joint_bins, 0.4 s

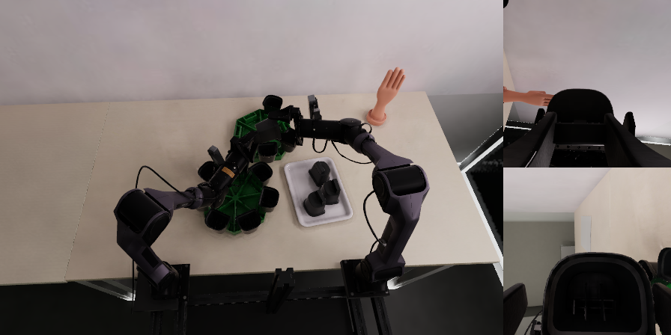R joints 11 112 -73 93 63 -33, 403 -33 265, 24 95 -20, -1 -20 -98, 98. L joints -42 98 -38 -7 -58 -94, 369 35 247, 83 -56 7, 3 18 98, 39. Camera -178 41 1010, 50 0 -86, -1 -100 -1

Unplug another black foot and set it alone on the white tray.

119 129 124 121 135 131 251 136 123 140 137 123 123 70
